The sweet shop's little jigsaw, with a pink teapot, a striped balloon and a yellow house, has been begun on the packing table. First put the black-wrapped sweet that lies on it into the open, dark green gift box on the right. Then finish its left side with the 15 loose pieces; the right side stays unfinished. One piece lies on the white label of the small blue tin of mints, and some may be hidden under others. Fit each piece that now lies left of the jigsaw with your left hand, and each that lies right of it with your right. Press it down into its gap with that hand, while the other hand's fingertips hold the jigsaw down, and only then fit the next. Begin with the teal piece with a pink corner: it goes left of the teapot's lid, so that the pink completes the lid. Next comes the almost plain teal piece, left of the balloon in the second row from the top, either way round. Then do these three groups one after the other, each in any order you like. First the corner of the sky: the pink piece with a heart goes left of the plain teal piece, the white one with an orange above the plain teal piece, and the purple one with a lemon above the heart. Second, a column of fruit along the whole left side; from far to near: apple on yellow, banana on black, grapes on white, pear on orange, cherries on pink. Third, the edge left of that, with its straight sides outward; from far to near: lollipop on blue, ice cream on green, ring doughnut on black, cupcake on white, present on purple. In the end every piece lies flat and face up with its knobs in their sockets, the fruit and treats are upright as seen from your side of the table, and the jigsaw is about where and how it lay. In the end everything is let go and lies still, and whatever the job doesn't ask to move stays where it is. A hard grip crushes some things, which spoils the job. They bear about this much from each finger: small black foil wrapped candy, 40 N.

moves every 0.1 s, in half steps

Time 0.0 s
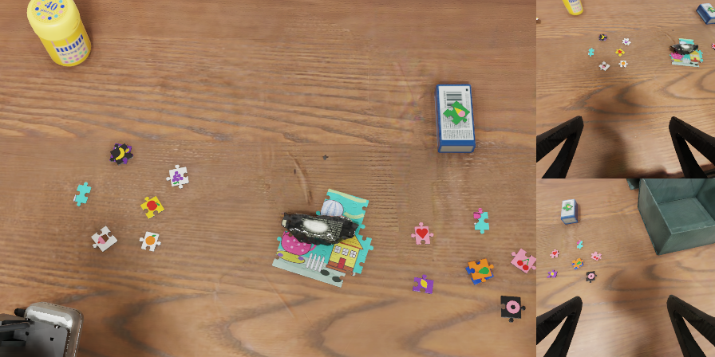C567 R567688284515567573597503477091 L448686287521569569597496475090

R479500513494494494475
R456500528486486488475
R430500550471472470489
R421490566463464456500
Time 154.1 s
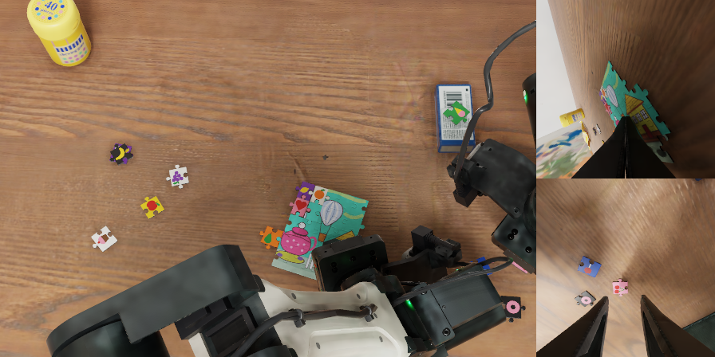C567 R555705317500600506565495576034 L505711321476563574517578439000

R502506501499494502500 L520464521516496493500
R502506501 L519464520515496494500
R503506499 L519466520515498494500
R501506498 L513472517512498495500
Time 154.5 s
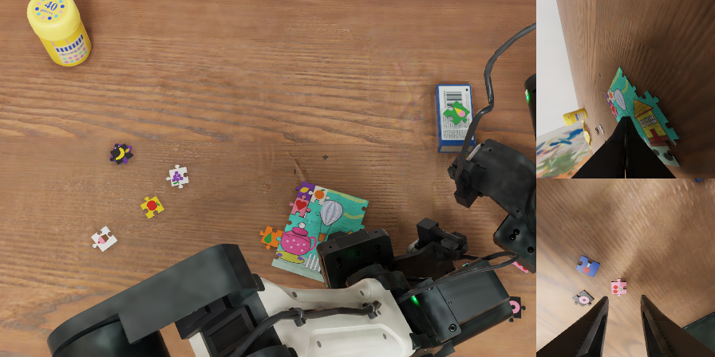C567 R555705317500600507564495577034 L506709322476561576519579442000

R501506498 L508482509508498498500
R498506499 L508486507
R498506499 L505492503
R499506497
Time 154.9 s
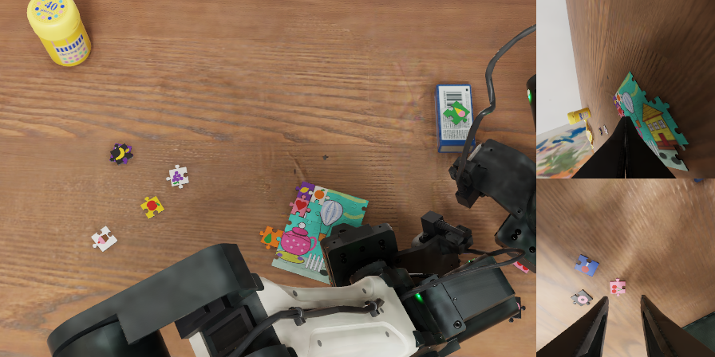C567 R555705317500600507563494577034 L507707324476558577520581445000

R499506497
R499504497
R497504498
R498504499
hold
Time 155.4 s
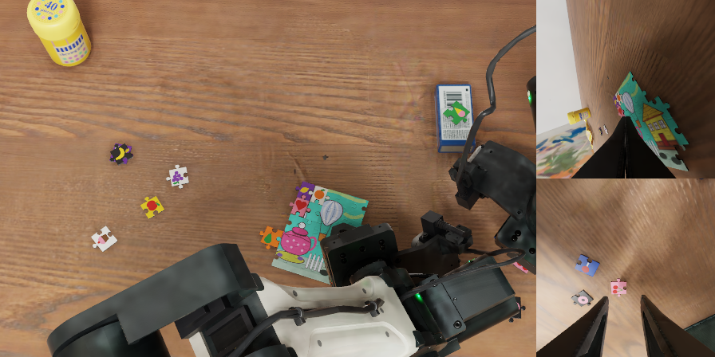C567 R555706317500600506563495577034 L507707324476558578520581445000

hold
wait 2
R497518501494502499500 L498510496496502502500
R497536501489502499500 L494522494495502504500
R497538498487502499500 L491526495496502507500
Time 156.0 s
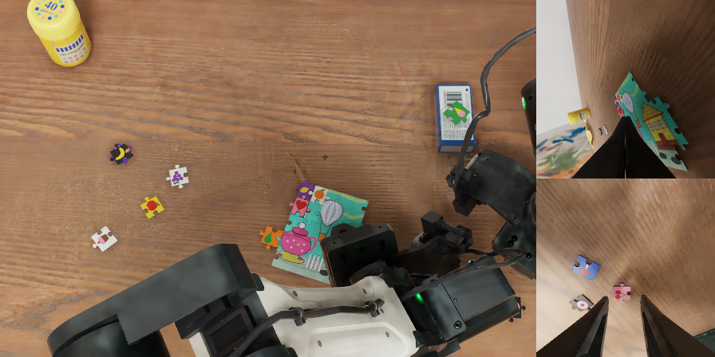C567 R555710315500600500563500578034 L507707324476558578520581445000

R497524501491502500500 L490532494495502509500
R497510505496502500500 L488536493494502510500
R496508507 L488534493494502510500
R497508505497502498500 L490530494495502509500
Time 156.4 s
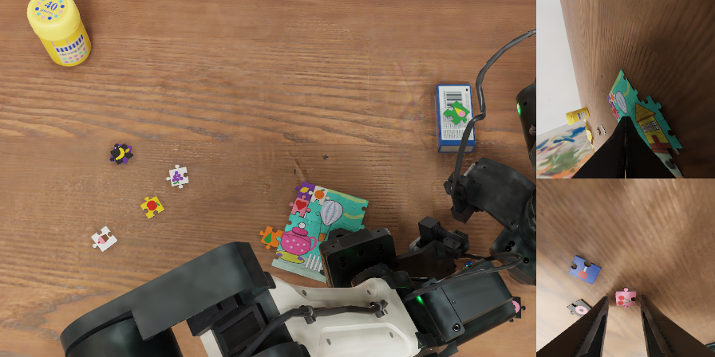C567 R555712314500600497563502578034 L506710323474559577518581444000

R497510505 L491526495494502506500
R497510505 L494522494494502506500
R497510505 L494520494494502506500
R500510504 L493520496495500504500
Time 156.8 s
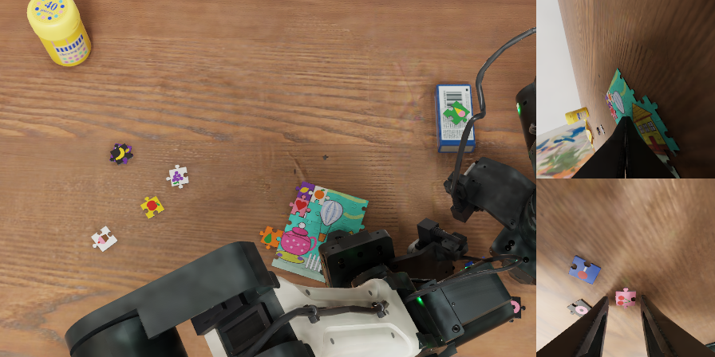C567 R555712314500600497563502577034 L506711323474559577517581444000

R500510504 L493518496495500504500
R499508506498502499478 L496518495
R499506506498502499478 L496514495
R495506502497502501490 L498510496
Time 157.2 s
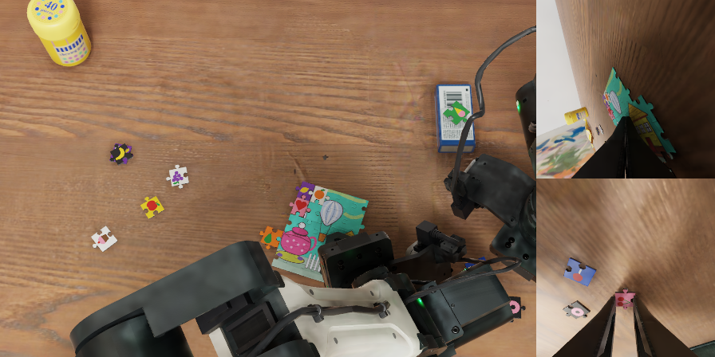C567 R556712315501600498563501577018 L505712323473559576516581443000

R495506502497502501494 L498510496
R495506502497502501494 L498508496
R496506500497502501494 L498508496
R496506500497502501504 L499508497
R494506499 L499508497
R494506499 L499508497
R496506500 L498506499
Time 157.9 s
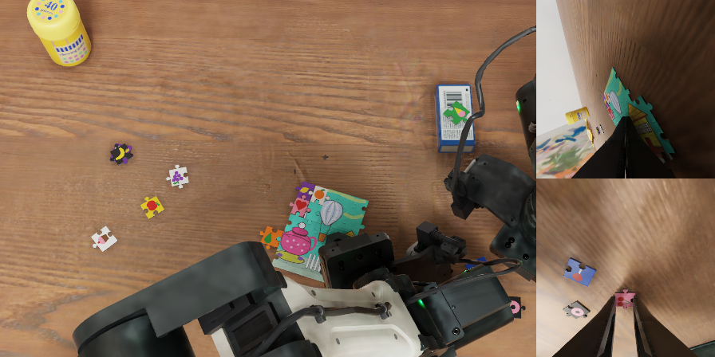C567 R556712315501600498563501577018 L505712323473558577516581444000

R497506498 L498506499
R498496503502500501500 L497516494493502501500
R499486506506500501500 L493526487488502500500
R499476511509500500500 L493538480483502502500
R497466514513500501500 L491548474478502502500
R490444522513498501500 L489554471474502501500
R483424530511496501500 L489562466471502502500
R443416555509490500500 L489562466471502502500
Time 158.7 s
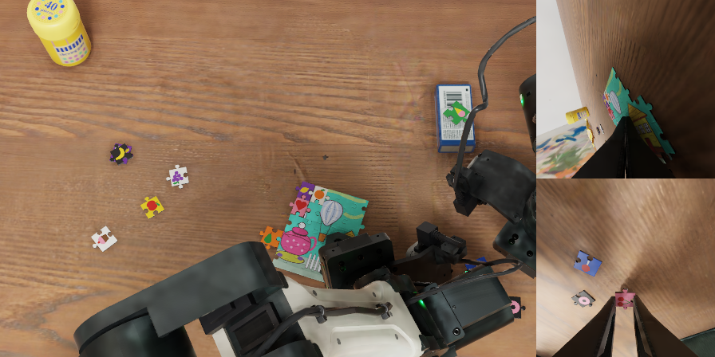C567 R555707316501600498563501578018 L505712323472558577516581444000

R403412586515484502500 L489562466472502500500
R365436589512480502500 L489562466470502499500
R356472572504482500500 L489562466469504501500
R349490548502484501500 L489562466469504501500
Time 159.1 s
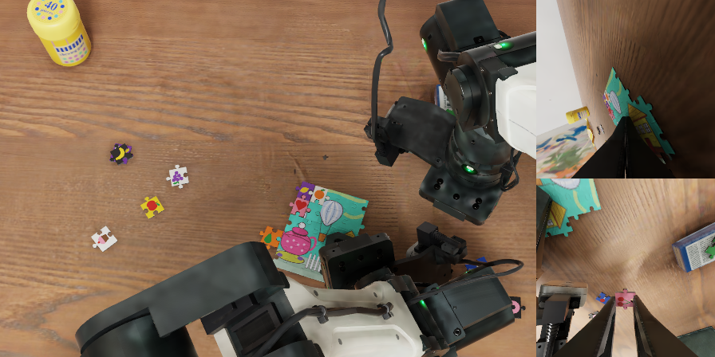C567 R534700328500600501551499586018 L505712323472558577515582444000

R344490531502486501500 L489562466469504501500
R342484507503486502500 L487562465469504501500
R342484491503486502500 L487562465469504501500
R346488468503486502500 L487562465469504501500
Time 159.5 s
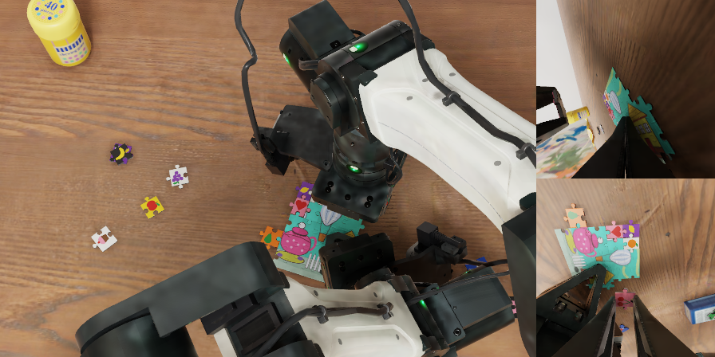C567 R509700328500600500539500592018 L505712323472558577515582444000

R347492457503488502500 L487562465469504501500
R375514457502490501500 L487562465469504501500
R399534463501492503500 L487562465469504501500
R441544478 L487562465469504501500
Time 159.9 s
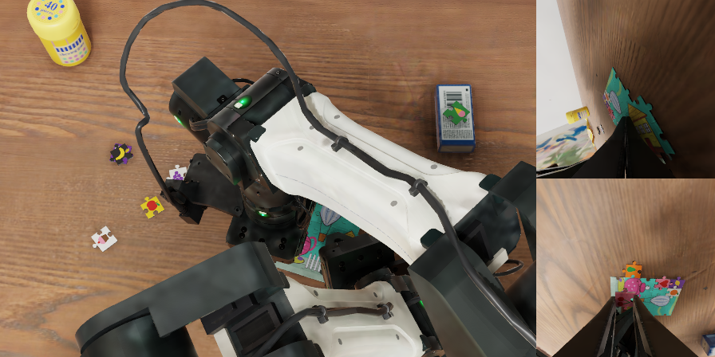C567 R491705320501600498530501595018 L505712323472558577515582444000

R465540492 L487562465469504501500
R482524495 L487562465469504501500
R495520488499502497500 L487562465469504501500
R496518486 L487562465469504501500
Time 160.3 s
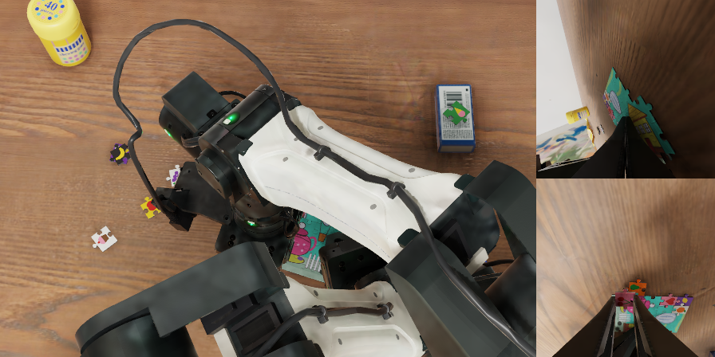C567 R488709320499600500531500595018 L505712323472558577515582444000

R495516488498500496500 L487562465469504501500
R495514488 L487562465469504501500
R495512488498500496500 L487562465469504501500
R495510488 L487562465469504501500
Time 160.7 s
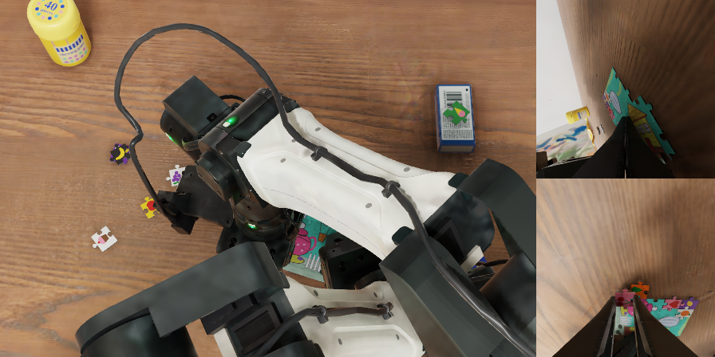C567 R489710320500600499531501595018 L505712323472558577515582444000

R494508490 L487562465469504501500
R494506490 L487562465469504501500
R494506490 L487562465469504501500
R494504490 L487562465469504501500
R494504490 L487562465469504501500
R493504492 L487562465469504501500
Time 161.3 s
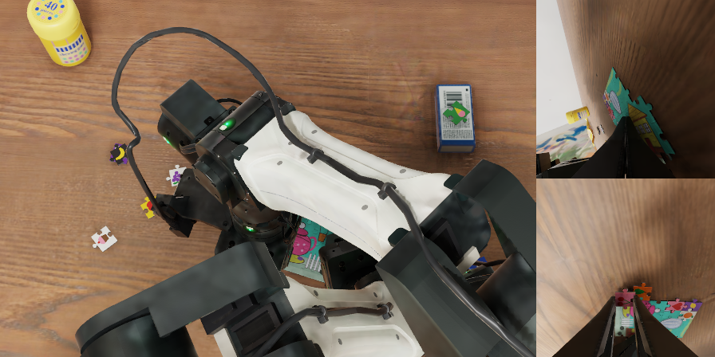C567 R488711319501600498531501595018 L505712323472558577515582444000

R497504494 L487562465469504501500
L487562465469504501500
L487562465469504501500
L487562465469504501500
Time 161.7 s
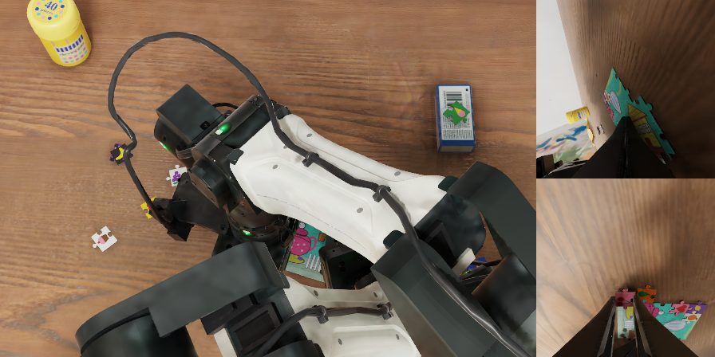C567 R488711318501600498531501595018 L505712323472558577515582444000

R499502502500510500500 L487562465469504501500
R498504503502520501500 L487562465469504501500
R498504503502518501500 L487562465469504501500
R498504503500512500500 L487562465469504501500
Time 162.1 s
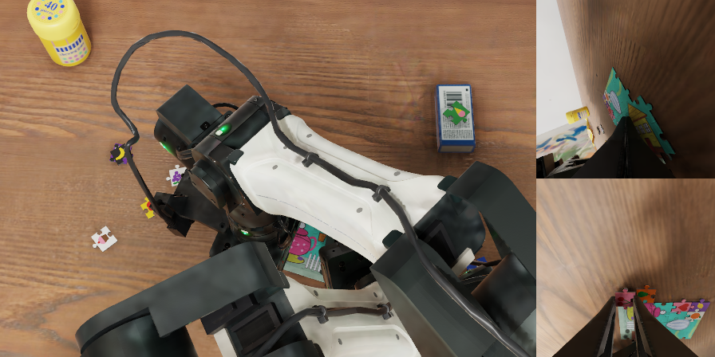C567 R488711318501600498538501593018 L505712323472558577515582444000

R499502502500506500500 L487562465469504501500
L487562465469504501500
R498498503 L487562465469504501500
R498498503 L487562465469504501500
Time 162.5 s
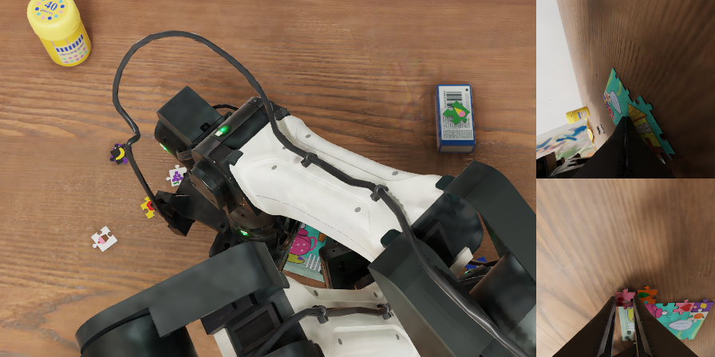C567 R488712318501600498540501592018 L505712323472558577515582444000

R498498503 L487562465469504501500
R498498503 L487562465469504501500
R498498503 L487562465469504501500
R498498503 L487562465469504501500
R496498502 L487562465469504501500
R498498503 L487562465469504501500
R498498503 L487562465469504501500
R498498503 L487562465469504501500
R496498502 L487562465469504501500
R496498502 L487562465469504501500
R496498502 L487562465469504501500
R498498503 L487562465469504501500
R498498503 L487562465469504501500
R498498503 L487562465469504501500
L487562465469504501500
L487562465469504501500
L487562465469504501500
R500498500500500500514 L487562465469504501500
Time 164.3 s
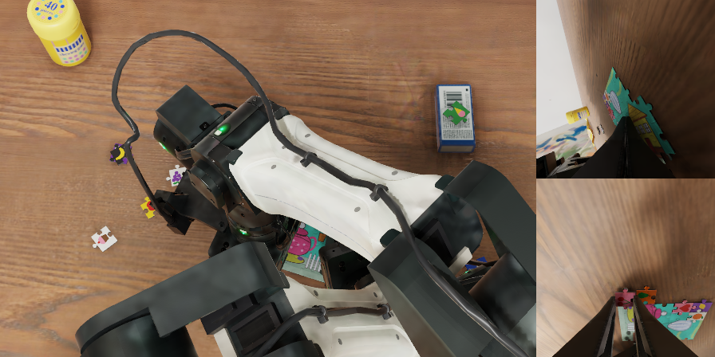C567 R488712318501600498540501592021 L505712323472558577515582444000

R500498500500500500512 L487562465469504501500
R500498500500500500507 L487562465469504501500
L487562465469504501500
L487562465469504501500
L487562465469504501500
R499492502501500503500 L487562465469504501500
R496484502502500504500 L487562465469504501500
R495480504504500505500 L487562465469504501500
R494474506506500506500 L487562465469504501500
R485472503505500512500 L487562465469504501500
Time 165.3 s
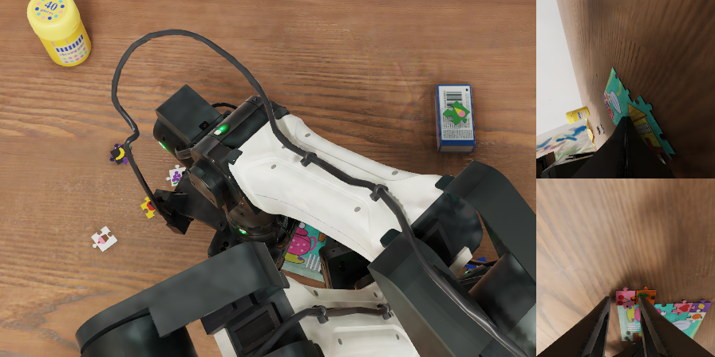C567 R487712319500600499540501592030 L505712323472558577516582444000

R475472500504500521500 L487562465469504501500
R479472497504500518500 L487562465469504501500
R492472491500500512500 L487562465469504501500
R501476487499500506500 L487562465469504501500
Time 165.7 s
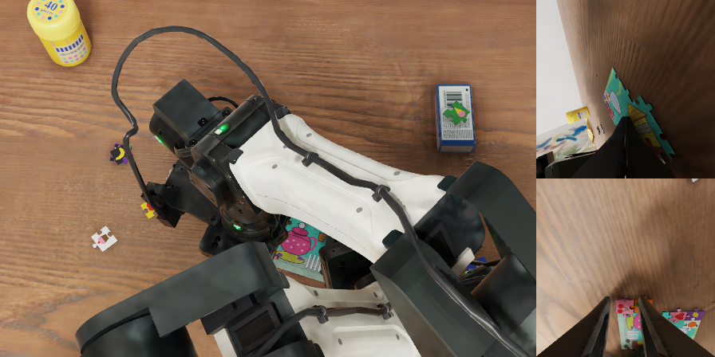C567 R484711320495600500539502592030 L505712323472558577516582444000

R502478488 L487562465469504501500
R502478488 L487562465469504501500
R504478489 L487562465469504501500
R502480492 L487562465469504501500
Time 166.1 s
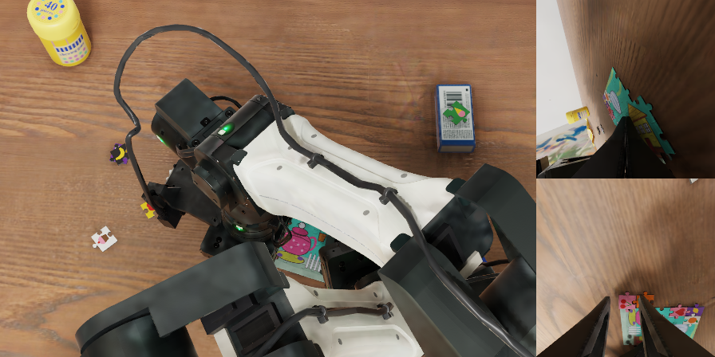C567 R484709319493600501539502592030 L505712323472558577516582444000

R501488494 L487562465469504501500
R502498497 L487562465469504501500
R502504497 L487562465469504501500
L487562465469504501500
